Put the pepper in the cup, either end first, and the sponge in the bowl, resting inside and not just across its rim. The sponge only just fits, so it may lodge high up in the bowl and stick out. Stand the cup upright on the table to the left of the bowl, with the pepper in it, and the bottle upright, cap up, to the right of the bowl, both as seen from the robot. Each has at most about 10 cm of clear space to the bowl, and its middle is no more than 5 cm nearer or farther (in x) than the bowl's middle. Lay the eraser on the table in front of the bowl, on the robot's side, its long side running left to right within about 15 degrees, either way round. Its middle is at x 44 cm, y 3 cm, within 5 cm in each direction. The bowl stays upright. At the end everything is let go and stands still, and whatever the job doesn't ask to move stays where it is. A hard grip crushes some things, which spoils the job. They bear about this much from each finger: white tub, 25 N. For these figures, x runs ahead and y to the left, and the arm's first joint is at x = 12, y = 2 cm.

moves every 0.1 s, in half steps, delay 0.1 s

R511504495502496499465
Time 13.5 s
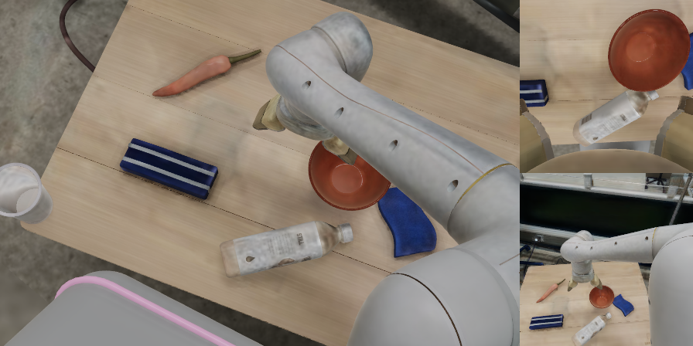C575 R517781339501600490408505538129e545664266

R520510487502492499466
R543520474506486499478
R557526466508480498495
R579534453510476497500
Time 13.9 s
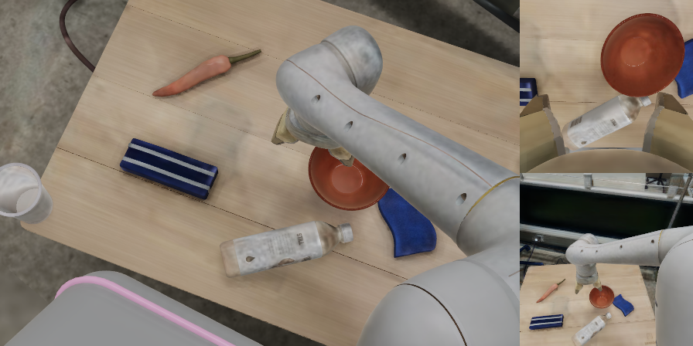C575 R524785335503600495404504528095e548664261

R586538449513470498500
R596542442512470501500
R594542443512470501500
R593544441512472501500
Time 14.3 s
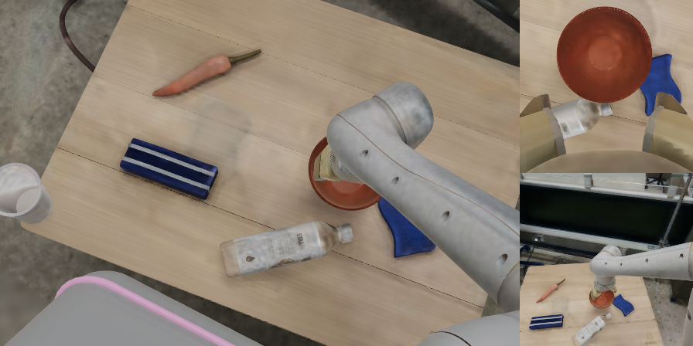C575 R542793326503600505400503505095e554664248

R591546440512472501500
R588548444511472503500
R582552445509474504500
R565554456506482504500
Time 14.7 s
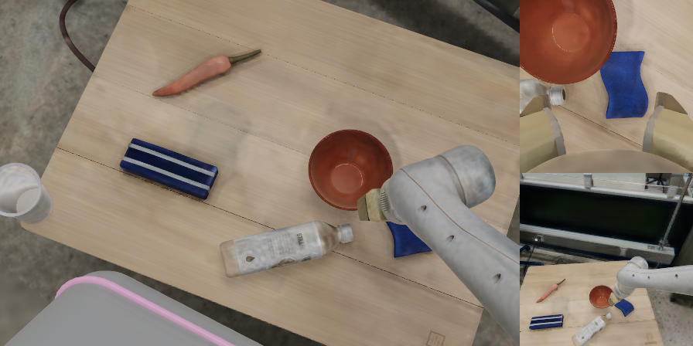C575 R558802316499599515402502482095e561667238

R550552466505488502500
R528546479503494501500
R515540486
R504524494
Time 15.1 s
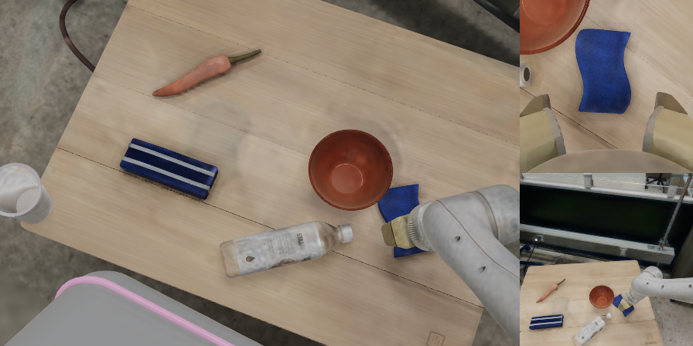C575 R565810312498598517403502477095e566671235

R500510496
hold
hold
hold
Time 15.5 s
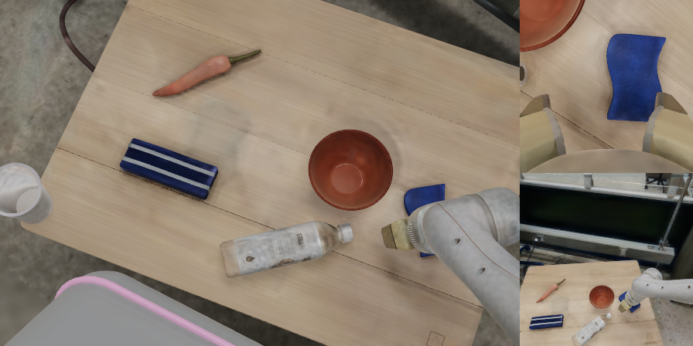C575 R565811311498599517403502477095e567672235

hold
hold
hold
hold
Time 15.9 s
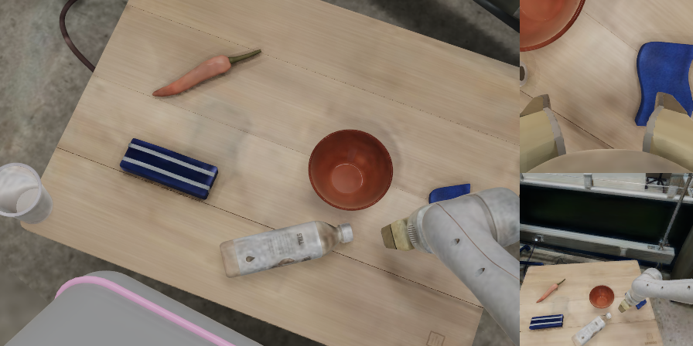C575 R565811311498599517403502477095e567672235

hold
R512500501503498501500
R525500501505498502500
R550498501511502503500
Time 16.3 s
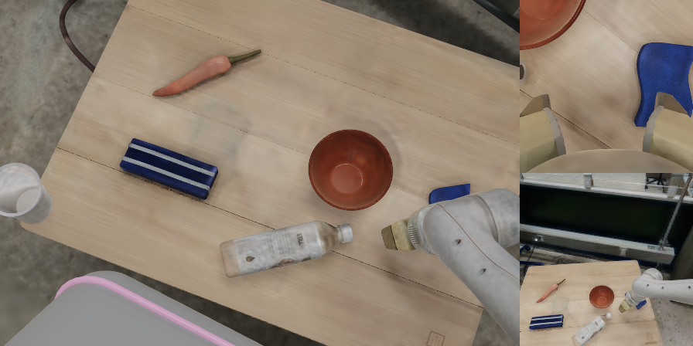C575 R567812311497598518403502475095e568673234

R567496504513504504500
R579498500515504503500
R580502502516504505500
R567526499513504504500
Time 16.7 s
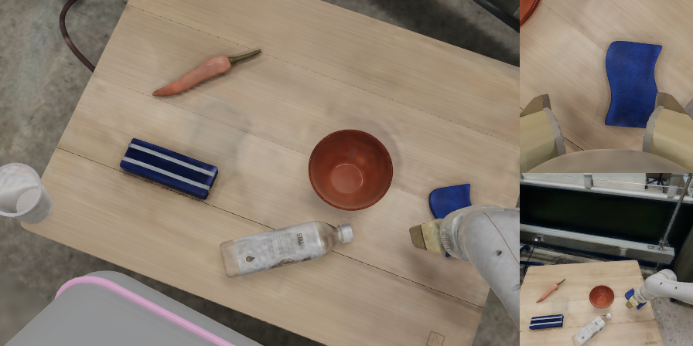C575 R578811313495596527403502475095e572677228

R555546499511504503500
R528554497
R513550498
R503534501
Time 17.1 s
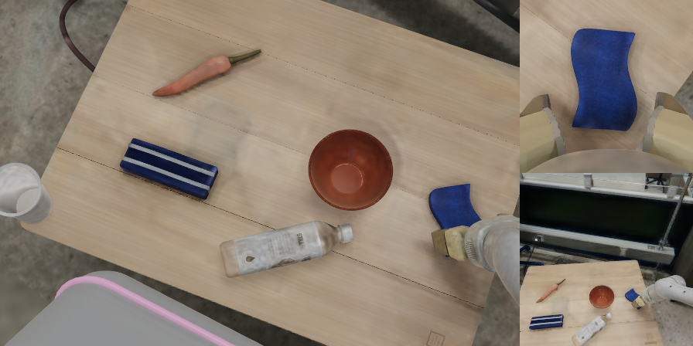C575 R587820312493594533403501477095e578684226

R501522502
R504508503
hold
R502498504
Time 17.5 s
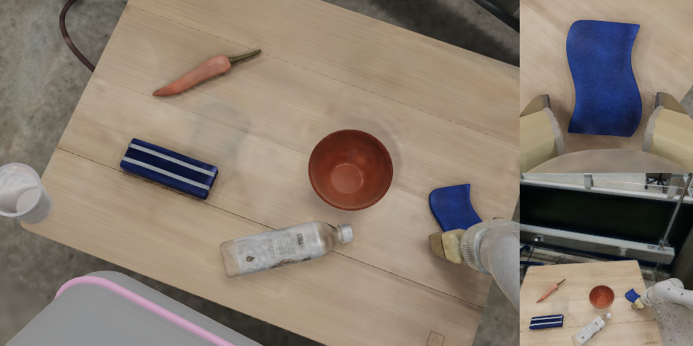C575 R587824312493594533403501477095e579687228

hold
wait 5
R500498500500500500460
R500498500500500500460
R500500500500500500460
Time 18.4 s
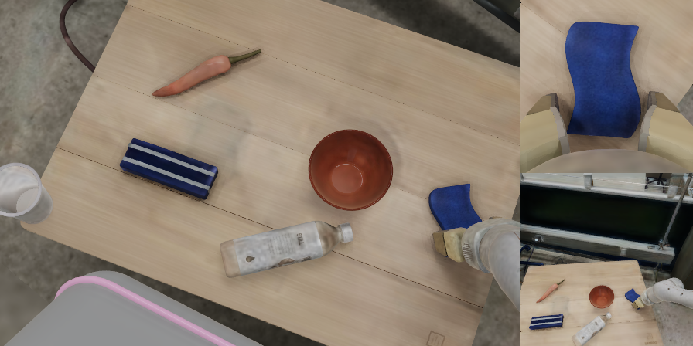C575 R587824312493594533403501477063e579687228

R500500500500500500460
R500500500500500500460
R500500500500500500460
R500500500500500500460
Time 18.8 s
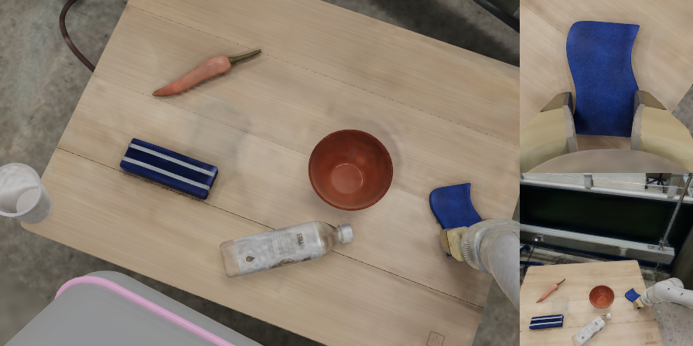C575 R587824312493594533403501477058e579687228

R500484500
R500468500
R494438505497494499490
R488418508495488498490
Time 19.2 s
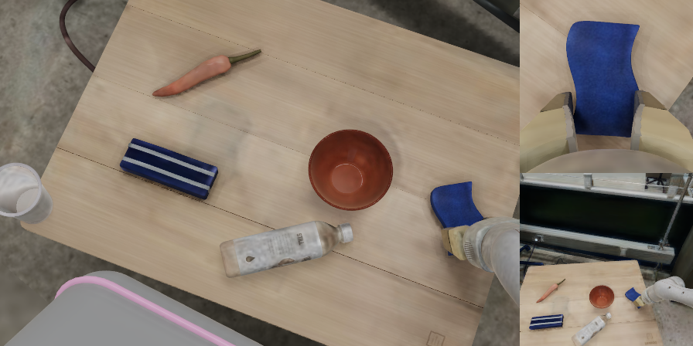C575 R587818312492595531403500475058e577684227

R467406524488472495490
R448406534482456491490
R429418550478446489490
R424436550477444485490
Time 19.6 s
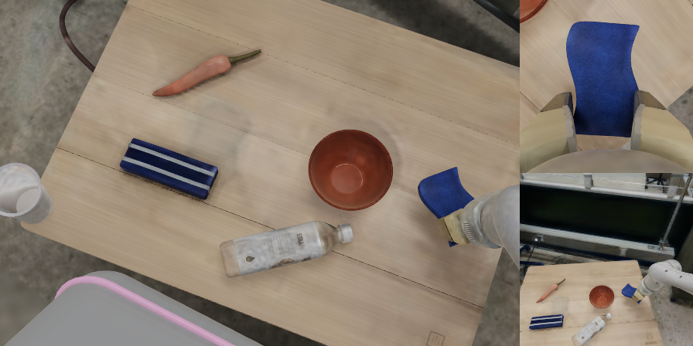C575 R578800317491598516414501450058e571677231

R421452552479442481490
R423458551480440479490
R422462549482440478490
R421466552484440477490
